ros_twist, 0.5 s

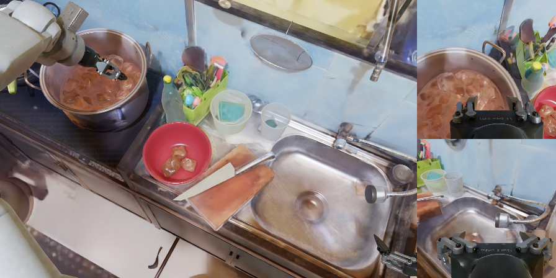R 294 -341 186, 77 22 -60, 27 -96 0, 102. L 627 388 238, 35 -28 -89, -53 -85 6, 57. Camera 81 74 1007, 44 5 -90, 12 -99 0

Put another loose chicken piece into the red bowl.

right_twist: {linear: {x: 0.000, y: 0.000, z: 0.000}, angular: {x: 0.00, y: 0.00, z: 0.00}}
right_gripper: {position: 0.102}
left_twist: {linear: {x: 0.047, y: 0.038, z: -0.083}, angular: {x: 0.06, y: 0.07, z: 0.04}}
left_gripper: {position: 0.057}
